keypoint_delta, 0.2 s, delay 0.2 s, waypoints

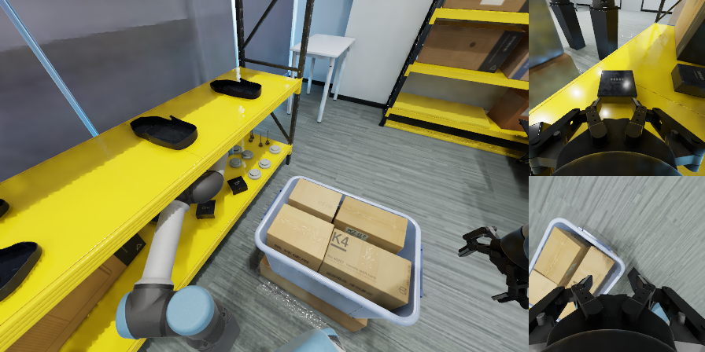R 489 475 161, 0 100 1, 11 1 -99, 85. L -345 954 801, 7 62 -78, -100 0 -9, 60. Camera 487, 1 71 70, 100 -1 0

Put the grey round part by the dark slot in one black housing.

R500500499500499502502500502 L497543489504500500495500499
